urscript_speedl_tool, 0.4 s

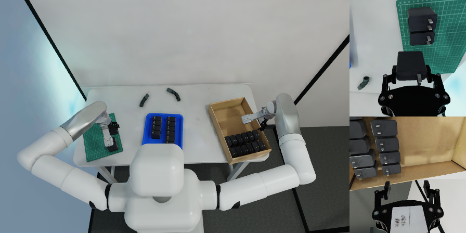R 480 1050 616, -2 98 21, -23 -21 95, 68. L -368 1086 593, -4 98 18, -97 0 -25, 56. Camera 1218, 0 85 53, 100 0 0

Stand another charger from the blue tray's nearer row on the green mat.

speedl(in_tool([0.000, 0.000, 0.000, 0.00, 0.00, 0.00]), a=5) # right
rq_move(1) # right
speedl(in_tool([-0.015, 0.036, 0.003, -0.02, 0.01, -0.10]), a=5) # left
rq_move(101) # left
